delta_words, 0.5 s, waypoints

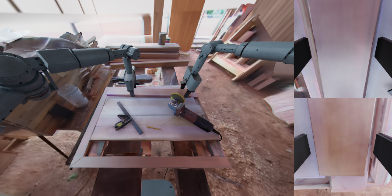R 286 458 447, -1 100 4, 3 -4 100, 88. L -108 465 463, 1 100 5, -3 5 -100, 88. Base. Camera 602, 0 77 64, 100 0 0

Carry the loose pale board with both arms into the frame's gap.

R down 3 close 60 L right 1 down 2 near 1 tipaway 0 close 60
